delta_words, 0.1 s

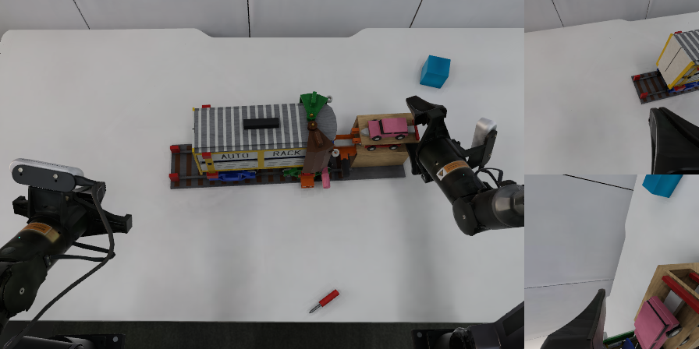R 281 703 394, -22 37 90, 21 92 -32, 98. L -258 612 228, 14 65 75, 98 -1 -18, 0. Camera 845, -1 92 38, 100 1 0

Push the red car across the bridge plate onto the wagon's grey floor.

R down 3 away 6 cw 1 open 1 L right 0
